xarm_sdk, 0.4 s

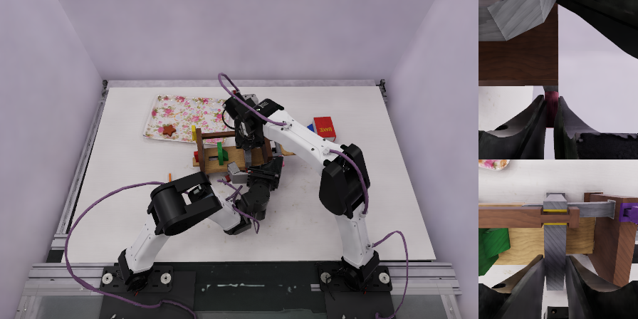R 374 -6 132, 50 4 -87, 9 -100 0, 18. L 324 -99 119, 98 -20 -1, 1 -2 100, 13. Camera -189 24 952, 53 -1 -85, 0 -100 0
right.set_servo_cartesian([374.4, -6.2, 131.8, 179.8, -30.0, 5.4])
right.set_gripper_position(178)
left.set_servo_cartesian([324.2, -98.6, 118.6, 90.7, -0.9, 78.2])
left.set_gripper_position(132)

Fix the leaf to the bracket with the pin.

right.set_servo_cartesian([375.1, -4.3, 132.7, 180.3, -30.5, 5.4])
right.set_gripper_position(0)
left.set_servo_cartesian([324.7, -103.5, 117.3, 90.8, -1.1, 78.6])
left.set_gripper_position(0)
